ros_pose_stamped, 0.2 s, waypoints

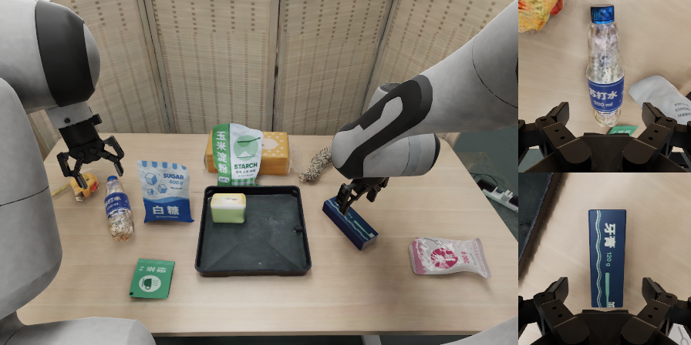R 477 -216 101, 0 0 -100, 55 -84 0, 85. L 501 441 115, -34 -31 -89, 42 -89 15, 85. Camera -73 26 722, 72 1 -69, 5 -100 3
right_pose: {position: {x: 0.4767, y: -0.2158, z: 0.1006}, orientation: {x: 0.959, y: 0.284, z: -0.002, w: 0.001}}
right_gripper: {position: 0.0847}
left_pose: {position: {x: 0.5014, y: 0.4414, z: 0.1155}, orientation: {x: 0.952, y: 0.195, z: -0.202, w: 0.120}}
left_gripper: {position: 0.0846}

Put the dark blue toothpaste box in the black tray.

right_pose: {position: {x: 0.4770, y: -0.2159, z: 0.1010}, orientation: {x: 0.959, y: 0.284, z: 0.000, w: 0.002}}
right_gripper: {position: 0.0850}
left_pose: {position: {x: 0.5184, y: 0.4429, z: 0.1062}, orientation: {x: 0.950, y: 0.209, z: -0.190, w: 0.129}}
left_gripper: {position: 0.0848}
